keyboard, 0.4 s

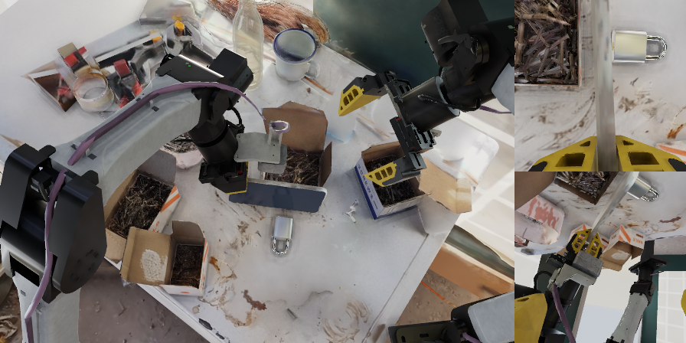R 146 565 313, -68 73 -9, 34 21 -91, 93. L -28 706 313, 32 93 -19, -6 -19 -98, 9. Camera 807, 0 90 43, 100 0 0

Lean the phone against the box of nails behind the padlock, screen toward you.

L> f10 w4 x9
